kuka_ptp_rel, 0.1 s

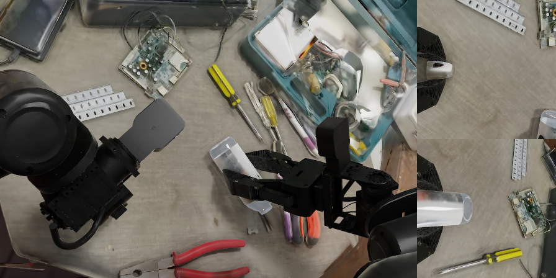R joints 24 -24 -5 -147 -6 77 36, 305 -194 25, 42 43 -80, 53 -83 -17, 47. L joints -40 41 -61 -121 112 71 61, 273 38 21, 15 -29 -95, -77 -63 7, 26. Camera 149 213 733, 25 -44 -86, -11 -90 43

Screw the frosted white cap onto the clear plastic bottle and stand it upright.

R: PTP_REL {A1 3.33, A2 -0.78, A3 -0.99, A4 -3.03, A5 0.39, A6 -4.47, A7 0.19}
R: GRIP(2.9)
L: PTP_REL {A1 -1.17, A2 0.89, A3 0.99, A4 -0.69, A5 3.68, A6 -0.58, A7 -0.15}
L: GRIP(0.0)
